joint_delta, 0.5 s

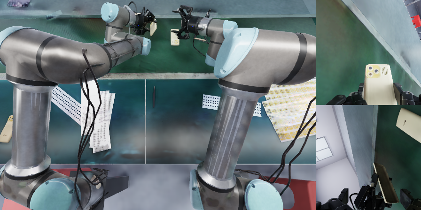R joints 81 -42 90 -193 -34 -96, 804 -70 175, 58 75 -32, -50 2 -86, 88. L joints 71 -37 74 -173 -113 120, 860 41 101, 50 -58 -64, 29 -59 76, 54. Camera 76 0 769, 39 1 -92, 1 -100 -1

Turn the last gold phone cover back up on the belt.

R499498501501500499500 L461480523562671694460
